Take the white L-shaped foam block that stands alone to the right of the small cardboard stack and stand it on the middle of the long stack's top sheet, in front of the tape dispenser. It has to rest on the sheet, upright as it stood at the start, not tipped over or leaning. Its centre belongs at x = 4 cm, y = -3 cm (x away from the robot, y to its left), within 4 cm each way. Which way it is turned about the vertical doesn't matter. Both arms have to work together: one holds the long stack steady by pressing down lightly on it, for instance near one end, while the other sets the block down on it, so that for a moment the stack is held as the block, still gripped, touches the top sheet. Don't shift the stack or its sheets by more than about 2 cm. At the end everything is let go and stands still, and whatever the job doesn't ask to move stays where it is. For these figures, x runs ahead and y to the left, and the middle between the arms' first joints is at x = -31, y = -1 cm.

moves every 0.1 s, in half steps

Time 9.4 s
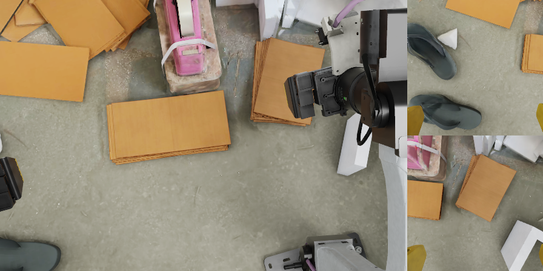C577 R547664313488589545597500526094 L416663273490589545597499525094

R515512496498506500500 L516518511501500494460
R528524493496512499500 L533536522502500486460
R542536489496518499500 L549552533503498480460
R547538484496520501500 L558550541508498477460
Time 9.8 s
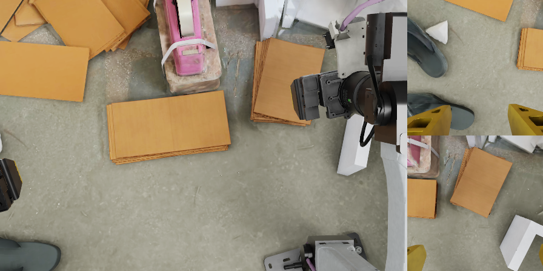C577 R551668312490590542598500522094 L419669274494591541597495525047

R547536486498520500500 L563544546514496476460
R534522490502514500500 L548524539516496480479
R532526491500514500500 L548524541516496478500
R538530492500516500500 L549528545516496478500
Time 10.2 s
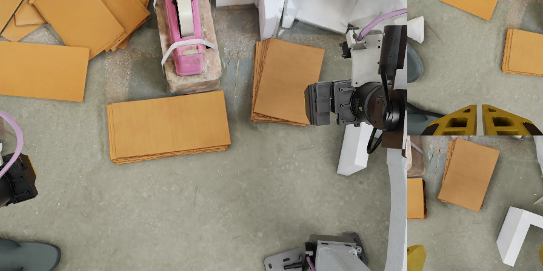C577 R558674310495591541599501511094 L428679280503590543595484526004

R544538489498520500500 L559542547515498474500
R534528492500516500500 L548530537514498478500
R532528491500514500500 L548528541516496478500
R536530492500516498500 L551530545516496476500
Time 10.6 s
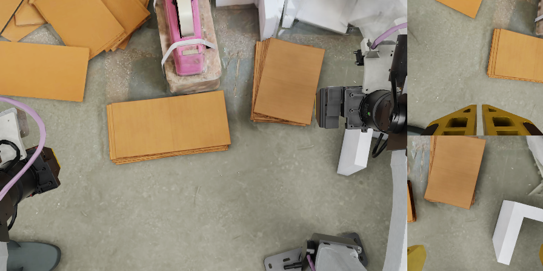C577 R564680308498592539600501502094 L435688284511589544593475527004

R542540489498520500500 L561542547515498472500
R532530491500516500500 L548528539514498476500
R532532493500516498500 L545532542514498476500
R534534492500518498500 L549538547512498476500
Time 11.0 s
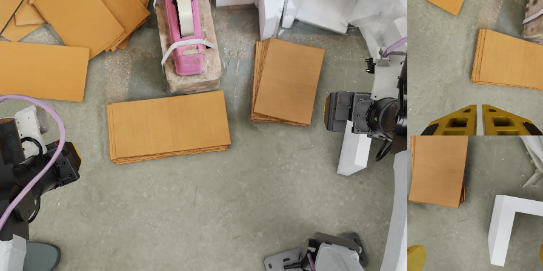C577 R569685307500593537600502495094 L441695288518586547590466528004

R541542489498522498500 L559554549511500473500
R534534492498518498500 L548540541510500477500
R530534493500518498500 L545540542512500476500
R529538495500518498500 L547540547515498474500
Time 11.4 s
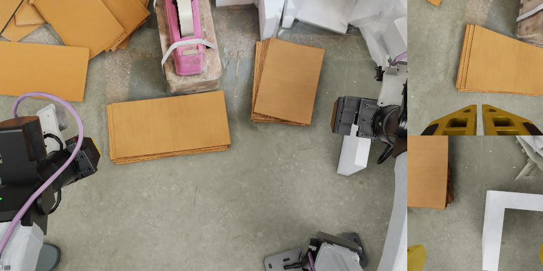C577 R574692305504594535599501486094 L447704292526583549586457528004

R534548492498522498500 L555554548513500472500
R528538493498518498500 L546542538510500475500
R523532496500514498500 L542540540512500476500
R518532499500510498500 L541540544515500474500
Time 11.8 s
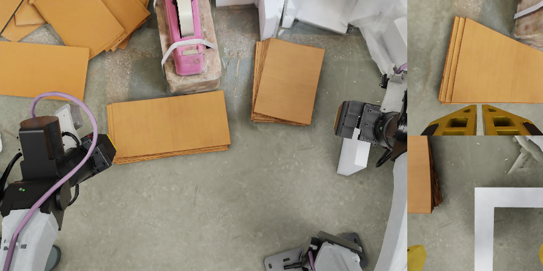C577 R578699304507594532597501478094 L454716297535579551580447529004

R517536497500510498500 L544552540513502472500
R513530496500508498500 L541546534510502475500
R511522498500506498500 L533532530513502482500
R508514499 L527520529515502486500
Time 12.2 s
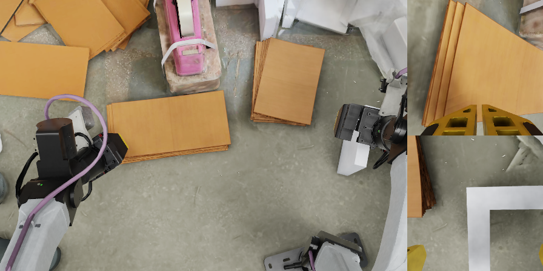C577 R579703303507595532597501476094 L458725299540576551575440529004

R508512499 L522520524514504490500
R507514497 L517520517510504492500
R505512495 L516518513507504493500
R505512495 L516510511507504493500
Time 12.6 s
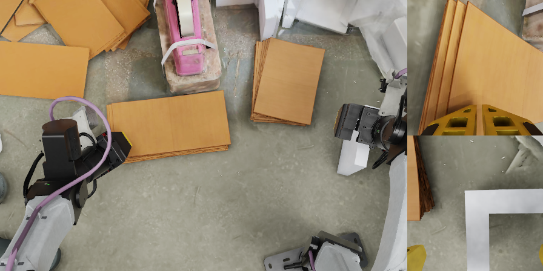C577 R579705304508594533597500475094 L459730302542573554573438527004

R505508495 L515510509505504493500
R505508495 L515512505505504495500
R503506492 L513516504503504494500
R503506492 L512518502503504494500
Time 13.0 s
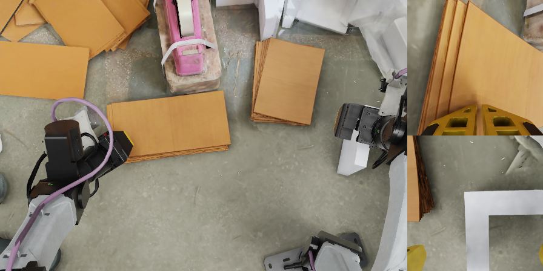C577 R579705304508594533597500475094 L459731303543571556573436526004

R503508492 L512514500501504496500
R503506492 L511514496
R503508492 L510516492
R503506492 L510514492
R503506492 L510514492
R503506492 L510514492
R503506492 L510514492
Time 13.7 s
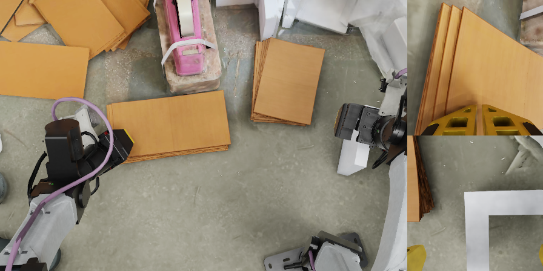C577 R579705304508594533597500475094 L460731304543570557572435525004

R503506492 L510514492
R503506492 L508514491
R501504494 L506514489494502497500
R501502496 L504514489494502499500
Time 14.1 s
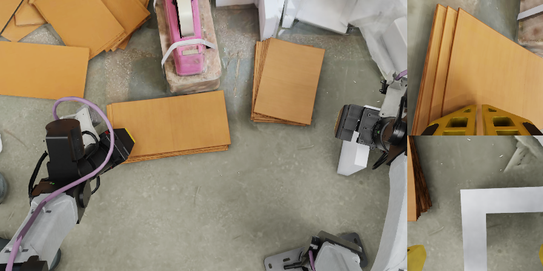C577 R580705303509594532597500474094 L460731304544569557572435523004

L504514487494502499500
L504514487494502499500
L504514487494502499500
R495516495500500500493 L504514487494502499500
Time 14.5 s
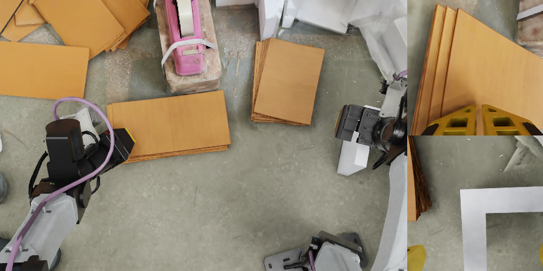C577 R580706303509594532597500474093 L460731304544569557572435523004

R491530494500498500493 L504514487492502499500
R487542494500498500486 L502514486492500499500
R488542500504498499486 L502514486492500499500
R492534509507498497486 L502514486492500499500
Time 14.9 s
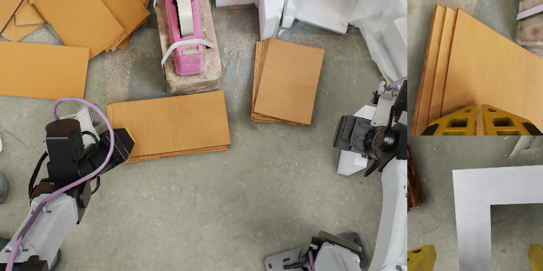C577 R578714300508595529596500474075 L460731304544569557572434523004

R496526513507498497486 L502514486492502499500
R501514516509498497486 L502516486492502499500
R502508514507498497486 L504514487492502499500
R500504510504498499486 L502514486494502499500
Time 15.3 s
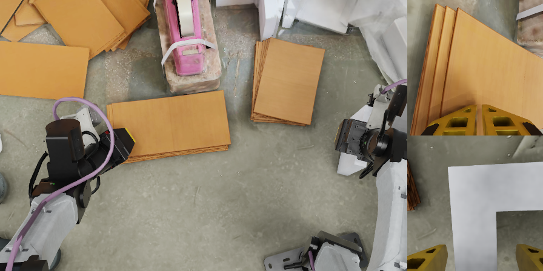C577 R578717301508595531596500474054 L460731304545569557572434523004

R498500510504498499486 L502514486492502499500
R499500508502498500486 L502514486492500499500
R497500506502498500486 L502514486492500501500
R497500504500498500486 L502514486492500501500
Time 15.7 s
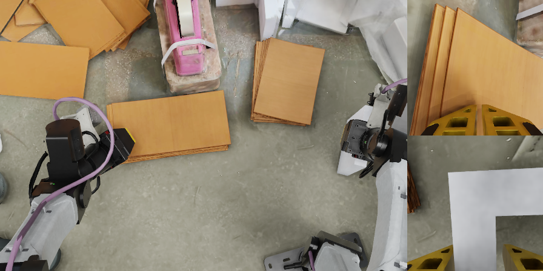C577 R578717302509594532596500474035 L460731304545569557572434523004

R495500503500498500486 L502514486492500501500
R495500503500498500486 L502514486492500501500
R497500504500498500486 L502514486492500501500
R492492501500498500487 L502514486492500501500
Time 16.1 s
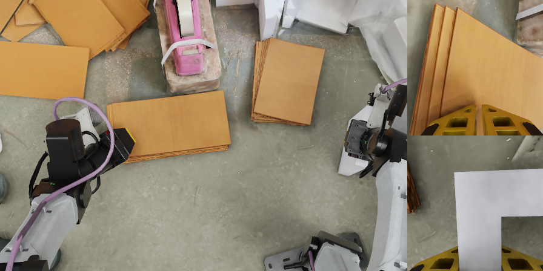C577 R578717302509594532596500473021 L461731304545569557572434523004

R484484497500498500488 L502514486492500501500
R475464492500498500488 L502514486492500501500
R468442486500498500493 L502514486492500501500
R472422487502498500493 L500514486492500501500
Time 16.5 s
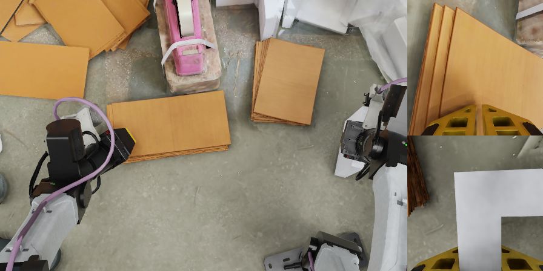C577 R576714301508594532597500474020 L461731304545569557572434523004

R476410488502500500493 L500514488492500499500
R482418487 L500514488492500501500
R484426485 L500514488492500501500
R491446484494500501490 L500514488492500501500
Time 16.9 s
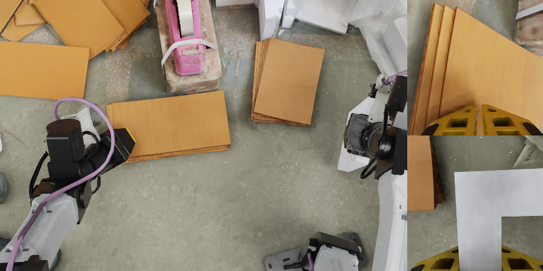C577 R573700301509593535597500474021 L461731304545569557572434523004

R492458486494500501490 L500514488492500501500
R492476488494498501490 L500514488492500501500
R493486491 L500514488494500501500
R495492495 L500514488492500501500
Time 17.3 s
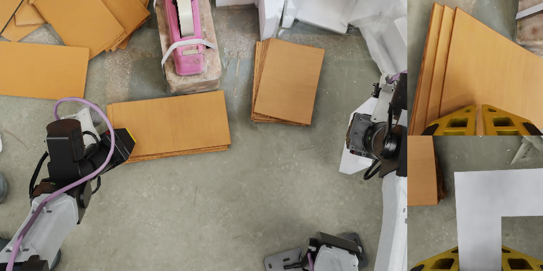C577 R573697299509594533596500474021 L461731304545569557572434523004

R496492499 L500514488492500499500
R496490501 L500514488494500501500
R496490501 L500514488494500501500
R496490501 L500514488494500501500
R496490501 L500514488492500501500
R497490504 L500514488492500499500
R495490503 L500514488492500501500
R497490504 L500514488492500501500
R497490504 L500514488494500501500
R497490504 L500514488494500501500
R495490503 L500514488494500501500
R497490504 L500514488492500501500
R498490502 L500514488492500501500
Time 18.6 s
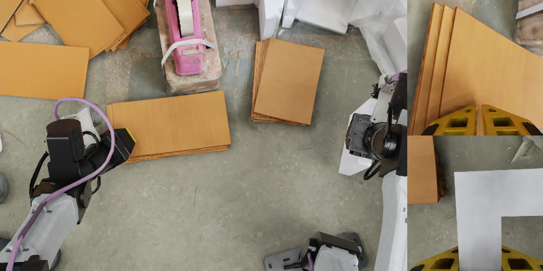C577 R573697299508594532597500474021 L461731304545569557572434523004

R498490502 L500514488494500501500
R498492502 L500514488492500501500
R498492502 L500514488492500501500
R498492502 L500514488492500501500
R498492502 L500514488494500501500
R498492502 L500514488494500501500
R498492502 L500514488494500501500
R498492502 L500514488492500501500
R498496502 L500514488492500501500
L500514488494500501500
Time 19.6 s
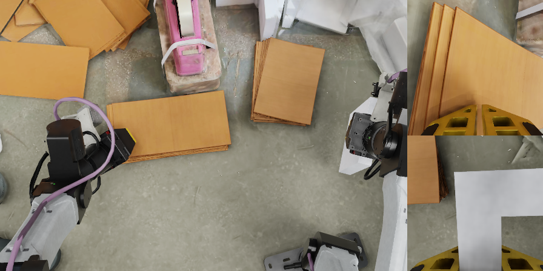C577 R572696299508594533597500474021 L461731304545569557572434523003

L500514488494500501500
L500514488492500501500
R475498502498496500490 L500514488494500501500
R449494503500494500490 L500514488494500501500
R426492507500492500490 L500514488492500501500
R420490506500496500490 L500514488492500501500
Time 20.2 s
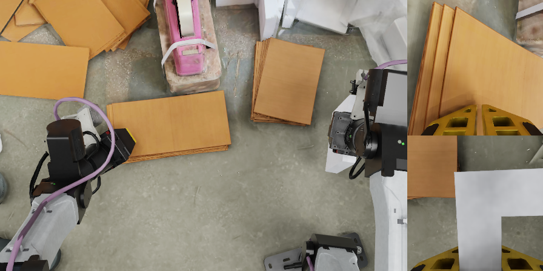C577 R563695300506594533599500483020 L461731304545569557572434523003

R420490504502498500490 L500514488492500501500
R449492503 L500514488494500501500
R451498504500506500490 L500514488492500501500
R446498507500506500490 L500514488492500501500
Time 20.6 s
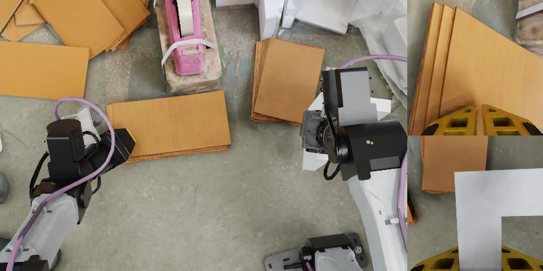C577 R551694301504594533599500488021 L461731304545569557572434523003

R425498509500500500490 L500514488492500501500
R446498509 L500514488494500501500
R450498509502504500490 L500514488494500501500
R445500513502504498490 L500514488492500501500
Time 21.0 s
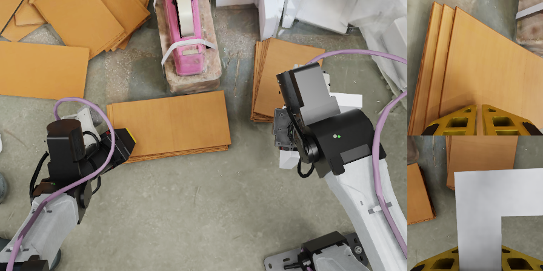C577 R539694302502595532600500492021 L461731304545569557572434523003

R424500515502498498490 L500514488492500501500
R443500514 L500514488494500501500
R446500517504502501490 L500514488494500501500
R442498520506502501490 L498514487494500501500
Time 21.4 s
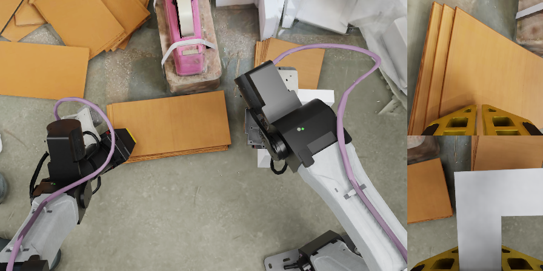C577 R528695303502595531600499497021 L461731304545569557572434523003

R423498523506498499490 L498514487494500501500
R440500520 L500514488492500501500
R442500520506500501490 L498514487494500501500
R438498520506500501490 L498514487492500501500
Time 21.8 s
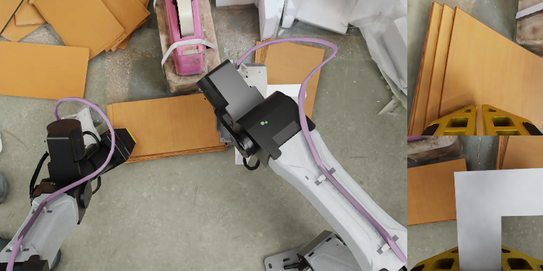C577 R517695305500595531600499501021 L461731304545569557572434523003

R423498525506496501490 L500514488492500501500
R438500520 L500514488494500501500
R440502520504498501490 L498514487494500501500
R436500519504498501490 L498514487494500501500
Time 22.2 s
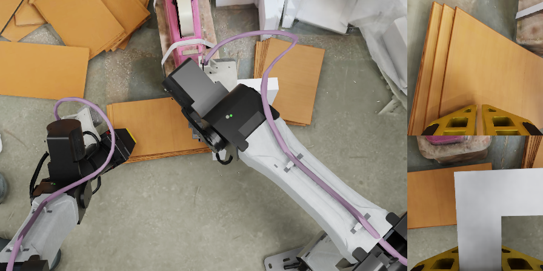C577 R505695307498595532600500506021 L461731304545569557572434523003

R421500523504494499490 L498514487492500501500
R441504514 L498514487492500501500
R445508513 L500514488494500501500
R441508514502500498490 L498514487494500501500
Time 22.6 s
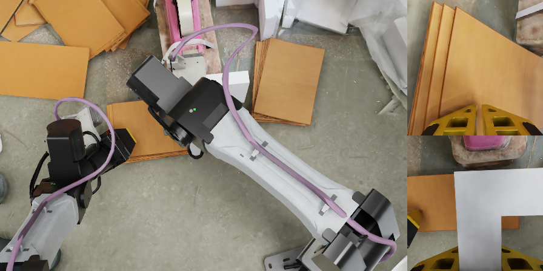C577 R493696309496595532599500510021 L461731304545569557572434523003

R426510520 L498514487492500501500
R443512512503498496490 L498514487494500501500
R451526512 L498514487494500501500
R455536512501504496490 L498514487492500501500
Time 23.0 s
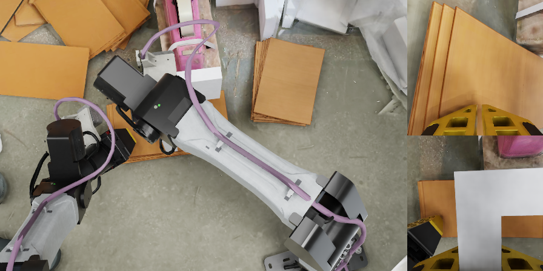C577 R482698311495594533599501513021 L461731304545569557572434523003

R447542515501504496490 L498514487492500501500
R453538512 L498514487492500501500
R470538511 L498514487494500501500
R486536512506506501490 L500514488494500501500
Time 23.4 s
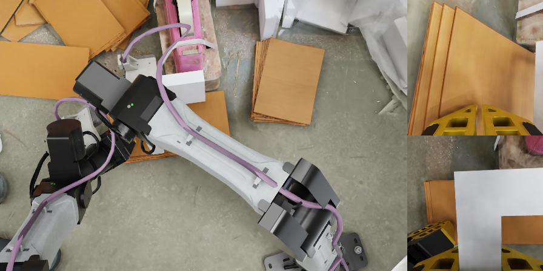C577 R475704312496595531599500513021 L461731304545569557572434523003

R494538513506506501490 L498514487492500501500
R498544510504504499490 L498514487492500501500
R499540506 L498514487494500501500
R499534508 L498514487494500501500
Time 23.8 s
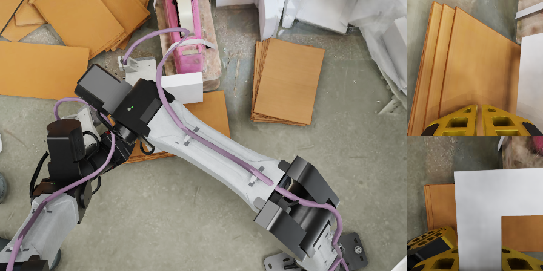C577 R474707312495594533599501512021 L461731304545569557572434523003

R501534506 L498514487494500501500
R503536505 L498514487492500501500
R506540503 L498514487494500501500
R506538503501502494490 L498514487494500501500
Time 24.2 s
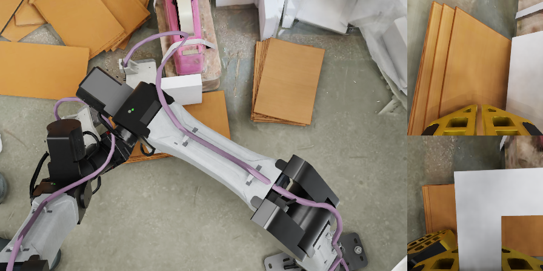C577 R473710312495594533599501512021 L461731304545569557572434523003

R505532505 L498514487494500501500
R505526505 L498514487492500501500
R506522503 L498514487494500501500
R508522503 L498514487494500501500
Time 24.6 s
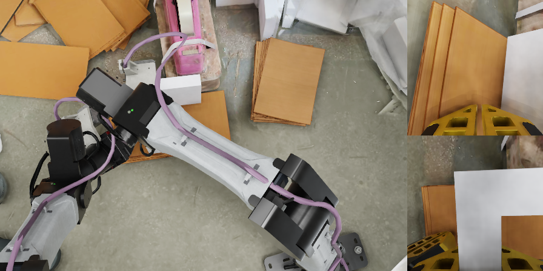C577 R473711313495594533599501512021 L461731304545569557572434522003

R508522503 L498514487494500501500
R508520501 L498514487492500501500
R508520501 L498514487494500501500
R508520501 L498514487494500501500
R508520501 L498514487492500501500
R508520501 L498514487492500501500
R508520501 L498514487494500501500
R508518501 L498514487494500501500
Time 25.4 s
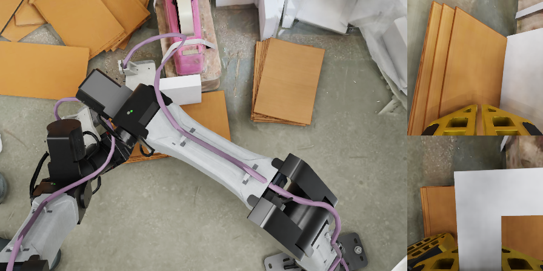C577 R473711313495594534599501512021 L461731304545569557572434522003

R508516501 L498514487494500501500
R508516501499502496535 L498514487492500501500
R508516501499502496535 L498514487494500501500
R506514501498502498524 L498514487492500501500
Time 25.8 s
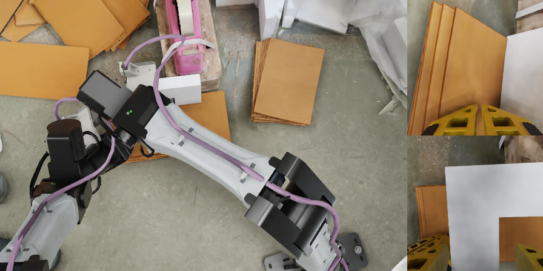C577 R474713313497594533599499512054 L461731304545569557572434522003

R504504503 L498514487494500501500
L498514487494500501500
L498514487492500501500
R504494503 L498514487492500501500
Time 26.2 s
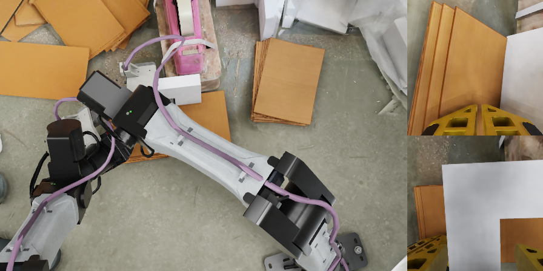C577 R474714313497594533599499511055 L461731304545569557572434522003

R502490500 L498514487494500501500
R502468498 L496502487494500501500
R502446498 L495490485494500501500
R503412494 L488462478492500501500
R503386492 L479434472494500501500
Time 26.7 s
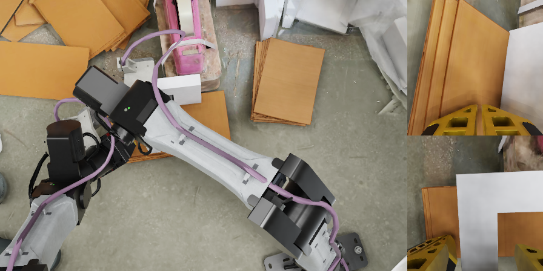C577 R473707313496594534599500511055 L461731301545571553572435526003

R509384485 L467410470
R516394478 L460384485510500500500
R521426475495500493500 L462392497514502500500
R523454474493500491500 L474412499512504500500
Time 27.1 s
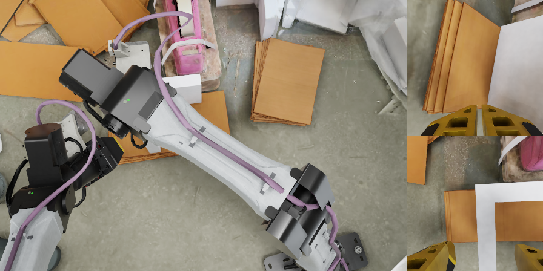C577 R472690313493593536599503511055 L457721296544573552572436529003

R522482479494500489500 L485440504510504500500
R517494485495500491500 L491452507512504500500
R510496492497500493500 L489452514516502501500
R505494495 L488448520518502501500
